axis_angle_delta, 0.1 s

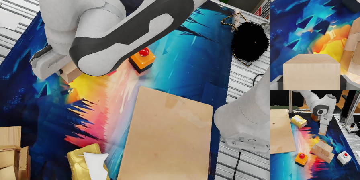R 587 102 150, 2 -2 -100, -41 -91 1, 58. Camera 372 437 737, 1 -49 -87, -93 -32 17

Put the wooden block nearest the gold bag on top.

position: -1.2 -0.9 1.5; rotation: 0.56 0.47 -0.68 2.6; gripper: 1.7
